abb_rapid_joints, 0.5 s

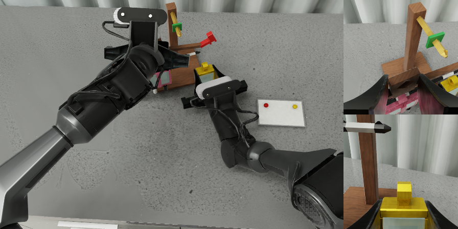R joints 36 115 -54 23 -54 -12, 448 -33 71, 94 33 -9, 33 -94 3, 40. L joints -41 94 -90 36 49 -47, 412 78 208, 78 -6 -63, -8 -100 0, 29. Camera -1 -5 715, 46 7 -88, 6 -100 -4
T_ROB_R: MoveAbsJ [35.5,115.3,-54.2,22.6,-54.3,-12.3], vmax, fine, tool0;
T_ROB_R: g_MoveTo 40.1;
T_ROB_L: MoveAbsJ [-40.9,94.1,-90.2,35.7,48.6,-47.2], vmax, fine, tool0;
T_ROB_L: g_MoveTo 29.3;

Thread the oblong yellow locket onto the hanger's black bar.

T_ROB_R: MoveAbsJ [35.6,113.1,-56.1,22.5,-58.9,-12.3], vmax, fine, tool0;
T_ROB_R: g_MoveTo 0.0;
T_ROB_L: g_MoveTo 0.0;
